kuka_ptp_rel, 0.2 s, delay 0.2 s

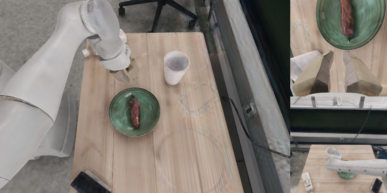R joints -27 48 89 103 -71 80 -4, 491 -19 136, 35 -7 -93, -93 11 -36, 41. Camera 501 -382 712, 5 45 -89, 100 -9 1

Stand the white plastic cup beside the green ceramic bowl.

PTP_REL {A1 7.51, A2 1.03, A3 -5.43, A4 -11.82, A5 5.35, A6 2.79, A7 -8.16}
GRIP(46.2)
